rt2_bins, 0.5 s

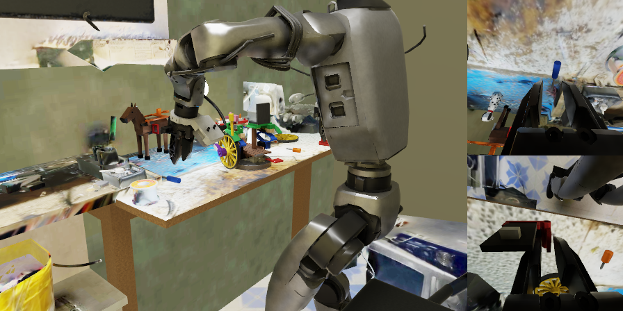R 170 -253 26, -7 2 -100, -18 98 4, 15. L 254 240 58, 25 0 -97, -14 99 -4, 25. Camera -363 749 302, 64 -71 -29, -74 -67 0

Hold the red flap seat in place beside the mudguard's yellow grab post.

0 129 129 129 129 129 127 209 129 131 125 132 122 119 173
